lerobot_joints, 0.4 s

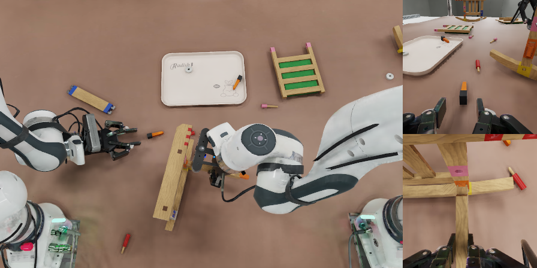R joints 63 13 7 -143 -8 172 3, 158 -11 80, 7 25 -96, 97 -24 1, 16. L joints 27 30 -36 -161 -120 125 -164, 281 248 35, 26 -89 -38, -96 -28 0, 42. Camera -82 7 1034, 35 2 -94, -1 -100 -2
{"right_j1.pos": 63.2, "right_j2.pos": 13.1, "right_j3.pos": 7.0, "right_j4.pos": -143.0, "right_j5.pos": -7.6, "right_j6.pos": 172.4, "right_j7.pos": 2.9, "right_grip.pos": 19, "left_j1.pos": 27.2, "left_j2.pos": 29.7, "left_j3.pos": -35.5, "left_j4.pos": -161.0, "left_j5.pos": -119.9, "left_j6.pos": 125.3, "left_j7.pos": -163.8, "left_grip.pos": 50}

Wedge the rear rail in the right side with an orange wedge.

{"right_j1.pos": 63.2, "right_j2.pos": 13.1, "right_j3.pos": 7.0, "right_j4.pos": -143.0, "right_j5.pos": -7.6, "right_j6.pos": 172.4, "right_j7.pos": 2.9, "right_grip.pos": 0, "left_j1.pos": 28.7, "left_j2.pos": 37.7, "left_j3.pos": -38.1, "left_j4.pos": -156.8, "left_j5.pos": -122.8, "left_j6.pos": 128.4, "left_j7.pos": -158.6, "left_grip.pos": 51}
